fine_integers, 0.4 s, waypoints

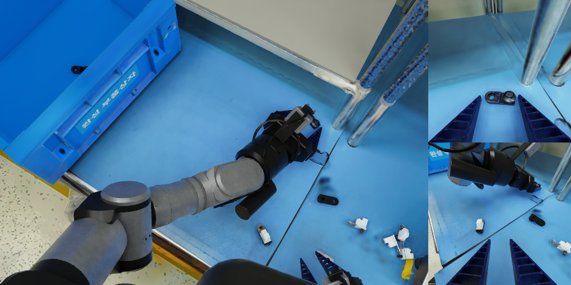R 231 -129 94, 65 59 -48, 67 -74 0, 32. L 537 -55 10, 80 -41 -44, -46 -89 0, 60. Camera 121 34 1132, 25 9 -96, 32 -95 0
23084,-12879,9370,-22681,-8645,-13398,3157,53748,-5457,976,23979,-5907,15031,5953

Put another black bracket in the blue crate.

25565,-13228,8482,-24646,-7760,-11728,5958,53768,-5486,1106,23977,-5909,15043,38
